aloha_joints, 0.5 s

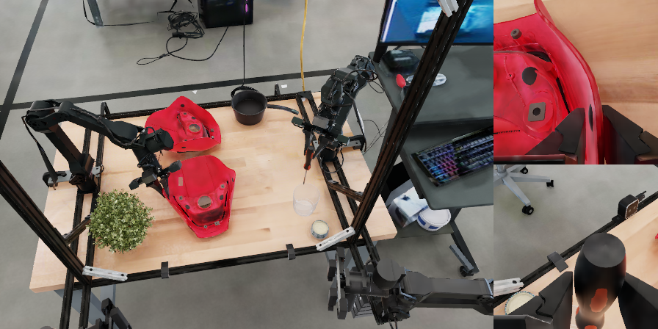R joints 50 43 57 -48 -1 -1, -189 -301 287, -63 52 -58, 63 78 1, 23. L joints -9 82 46 -27 31 73, -142 162 109, -57 -31 -76, -9 94 -32, 6. Camera -888 5 1172, 61 -10 -79, -16 -99 0
[-0.156, 1.426, 0.809, -0.466, 0.536, 1.281, 0.08, 0.880, 0.747, 0.986, -0.831, -0.020, -0.010, 0.29]

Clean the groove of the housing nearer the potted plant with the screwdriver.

[-0.156, 1.426, 0.809, -0.466, 0.536, 1.281, 0.00, 0.635, 0.688, 1.013, -0.915, -0.085, -0.061, 0.00]
